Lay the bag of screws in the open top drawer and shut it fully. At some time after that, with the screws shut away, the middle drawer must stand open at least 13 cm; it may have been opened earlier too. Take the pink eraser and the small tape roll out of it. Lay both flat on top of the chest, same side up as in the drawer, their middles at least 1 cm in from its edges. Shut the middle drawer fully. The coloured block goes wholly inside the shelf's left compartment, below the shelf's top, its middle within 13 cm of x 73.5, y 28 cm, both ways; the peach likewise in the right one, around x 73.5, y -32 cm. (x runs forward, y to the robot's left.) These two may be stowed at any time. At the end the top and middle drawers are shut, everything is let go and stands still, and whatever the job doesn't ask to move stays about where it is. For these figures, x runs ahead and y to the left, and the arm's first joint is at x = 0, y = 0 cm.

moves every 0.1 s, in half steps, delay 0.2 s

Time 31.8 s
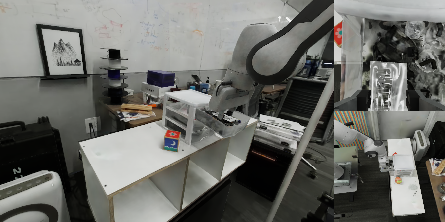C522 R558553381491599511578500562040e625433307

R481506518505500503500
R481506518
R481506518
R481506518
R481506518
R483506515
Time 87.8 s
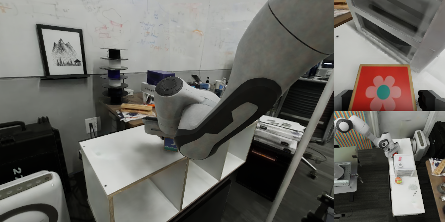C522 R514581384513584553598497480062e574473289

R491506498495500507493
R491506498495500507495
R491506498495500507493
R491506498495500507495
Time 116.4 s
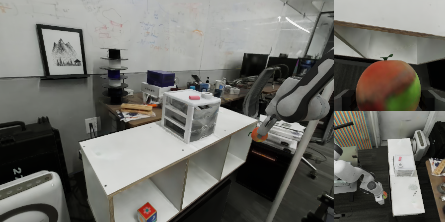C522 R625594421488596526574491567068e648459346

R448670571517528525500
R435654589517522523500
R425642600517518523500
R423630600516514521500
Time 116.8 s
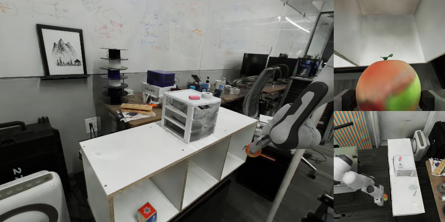C522 R623617425483593534583495556068e648481357

R427622597516512519500
R433614588515510517500
R438610581515508514500
R442604572512506512500
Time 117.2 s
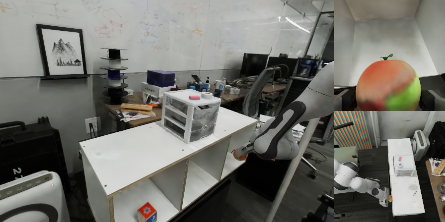C522 R615632438477589540586499552068e647501361

R445600567510504508500
R450592558507502507500
R457582551507502505500
R463574542507500503500
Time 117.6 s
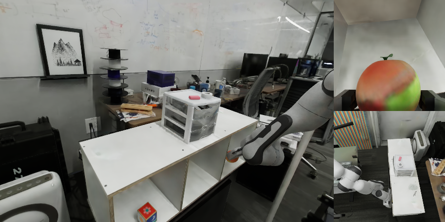C522 R609643446475587543587500549068e645519361

R469566532507500503500
R474550523505500503500
R480538514
R483528507
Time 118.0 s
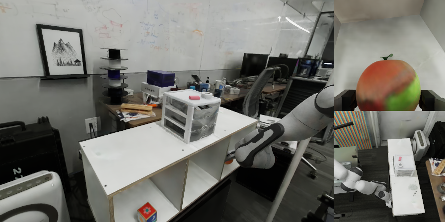C522 R607650451475586544587500549068e643530358

R484522503
R484518501
R484518499
R481518497
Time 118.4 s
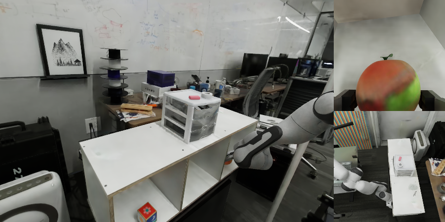C522 R607651452475586545588500548068e643534357

R483520495
R483520495
R483520495
R483520495
R483520495
R485518497
R490512502
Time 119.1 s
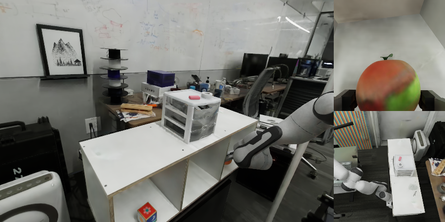C522 R606652452474586545588501548068e642535357

R495504505
R499498506
R501494506
R501492506
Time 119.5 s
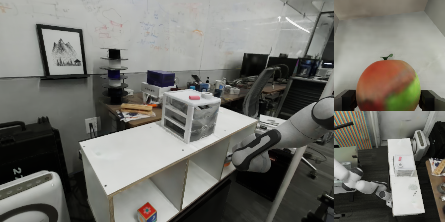C522 R604654451474585545587501549068e642537355

R501492504
R498494502
R498494502
R498494502
R500494502
R500494500
R500496500
R500496500
R500496500
R500494502
R500494502500500500514
R500494502500500500510
R500494502500500500507
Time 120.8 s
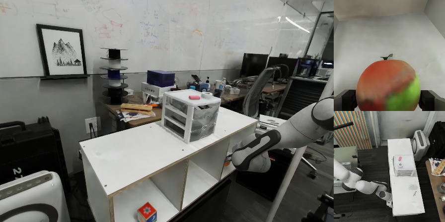C522 R604654452474585546587500549070e642538355

R500494500
R500496500
R500496500
R505482493
R510468486
R515448473
R525428459
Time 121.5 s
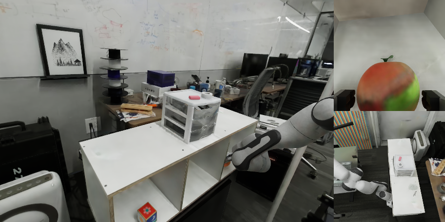C522 R604654452474585546587500549077e642536356

R540408442493502497500
R553392425489502496500
R565380411485504495500
R573374399482506493500
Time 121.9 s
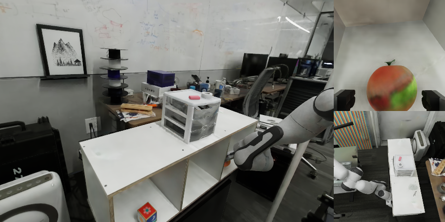C522 R605646449473584548586499551077e643526359

R577374390480508492500
R578378386478510492500
R572394395480512492500
R564410407482514493500
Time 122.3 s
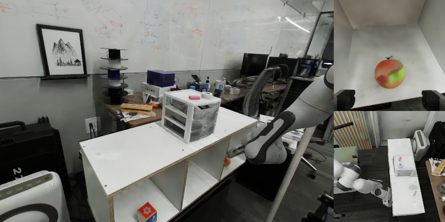C522 R611632440476587542586499551077e646506361

R551436427487512494500
R541458446491512496500
R533474459493510497500
R531484470496510499500
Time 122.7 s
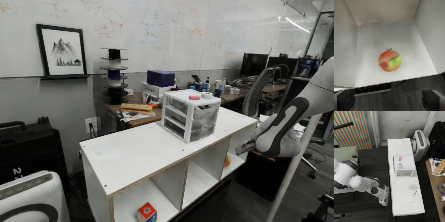C522 R615623432478590538587500550077e647492361

R528486474496510499500
R528484478498510498500
R528484478498510498500
R528484478498510498500
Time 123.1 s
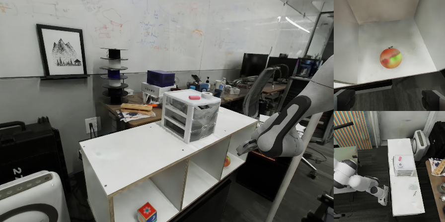C522 R615622431478590537587500550077e647490360

R528484478498510498500
R528484478498510498500
R525484479498508498500
R516488479498506498500
R507494480
R501500486
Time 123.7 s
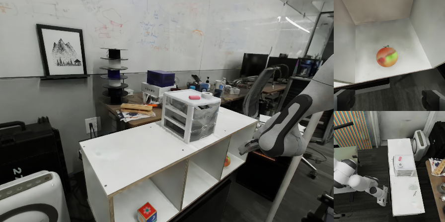C522 R619621430480590538589500546077e647488360

R499504486
R498506488
R498504488
R498504490
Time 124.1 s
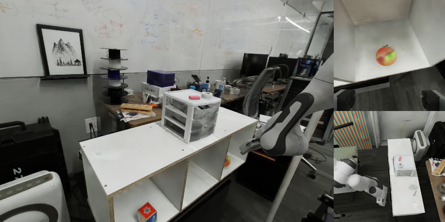C522 R619620429481590538589500546077e647487359

R498504490
R498504490
R498504490
R498504490
R498504490
R499502494
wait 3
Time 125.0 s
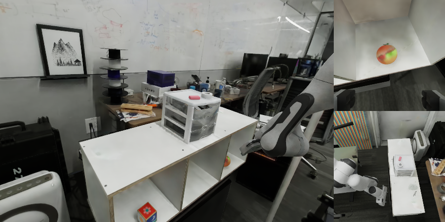C522 R619620428481591538589500546077e647486359

hold
hold
hold
hold
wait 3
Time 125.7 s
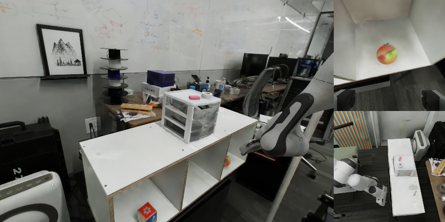C522 R619620428481591538589500546077e647486359

hold
hold
hold
hold
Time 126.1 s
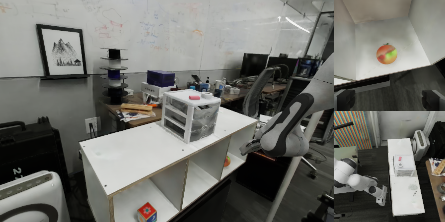C522 R619620428481591538589500546077e647486359

done
